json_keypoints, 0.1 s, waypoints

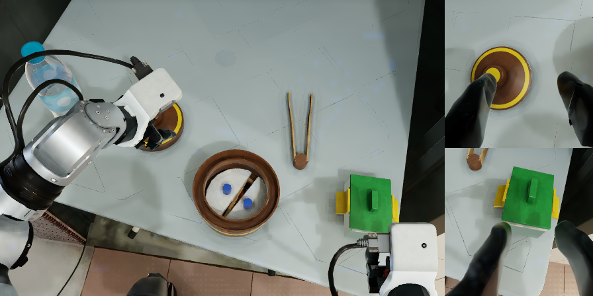R 237 -250 115, 79 -3 -62, 7 -99 14, 34. L 392 105 133, 55 -28 -79, -68 -69 -23, 52. Camera 88 -32 681, 43 5 -90, 11 -99 0
{"right": {"points": [142.3, -246.2, 188.8, 234.9, -223.0, 111.2, 238.7, -276.3, 118.7]}, "left": {"points": [326.0, 138.3, 228.3, 367.0, 80.4, 125.1, 416.1, 129.9, 141.8]}}

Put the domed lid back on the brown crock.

{"right": {"points": [142.5, -246.1, 189.0, 234.9, -222.8, 111.2, 238.8, -276.5, 118.8]}, "left": {"points": [329.2, 154.0, 209.3, 388.7, 94.6, 116.5, 423.7, 156.4, 127.1]}}
